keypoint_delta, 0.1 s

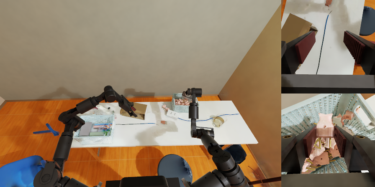R 493 1053 866, 29 83 48, 86 -1 -51, 33. L -44 924 604, 46 88 8, 21 -2 -98, 56. Camera 1198, 0 75 67, 100 0 0

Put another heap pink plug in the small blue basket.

R533506499505500499497500503 L499502502501499495501499504
